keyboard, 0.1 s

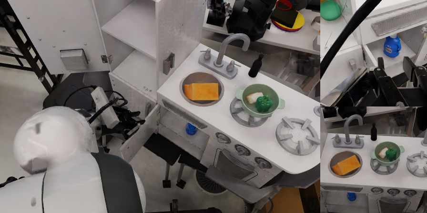R -74 827 445, 76 49 42, 48 1 -88, 35. Camera 1064, 0 86 51, 100 0 0

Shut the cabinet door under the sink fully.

> a10 f2 w6 e1
